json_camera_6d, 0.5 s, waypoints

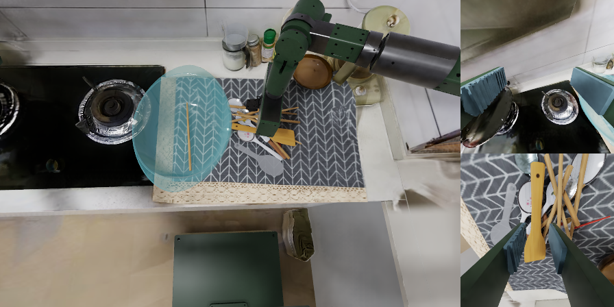R 92 -90 645, -3 30 95, 17 -94 30, 29. L -374 -138 304, -6 -79 61, 94 16 31, 86. Camera 682, 3 -29 -96
{"right": {"position": [0.092, -0.090, 0.645], "rotation": [-0.984, -0.174, 0.026, 0.174, -0.939, 0.296], "gripper": 0.029}, "left": {"position": [-0.374, -0.138, 0.304], "rotation": [0.340, -0.594, -0.729, 0.938, 0.163, 0.305], "gripper": 0.086}}

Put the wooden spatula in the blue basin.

{"right": {"position": [0.090, -0.074, 0.698], "rotation": [-0.983, -0.183, 0.030, 0.184, -0.937, 0.297], "gripper": 0.000}, "left": {"position": [-0.374, -0.139, 0.304], "rotation": [0.341, -0.593, -0.730, 0.938, 0.163, 0.305], "gripper": 0.086}}
